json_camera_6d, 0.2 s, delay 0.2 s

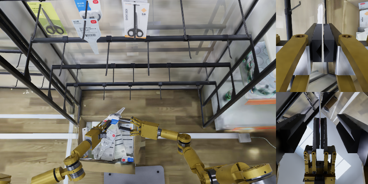R -99 186 1414, -94 -16 29, -4 92 38, 44. L -169 180 1412, 35 -33 88, -4 93 37, 2. Camera 1909, -1 -35 -94
{"right": {"position": [-0.099, 0.186, 1.414], "rotation": [0.332, -0.346, 0.878, -0.043, 0.924, 0.380], "gripper": 0.044}, "left": {"position": [-0.169, 0.180, 1.412], "rotation": [0.935, 0.161, -0.316, -0.036, 0.930, 0.366], "gripper": 0.002}}

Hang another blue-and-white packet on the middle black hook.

{"right": {"position": [-0.099, 0.186, 1.414], "rotation": [0.332, -0.345, 0.878, -0.043, 0.924, 0.380], "gripper": 0.045}, "left": {"position": [-0.134, 0.200, 1.375], "rotation": [0.934, 0.169, -0.313, -0.042, 0.926, 0.374], "gripper": 0.000}}
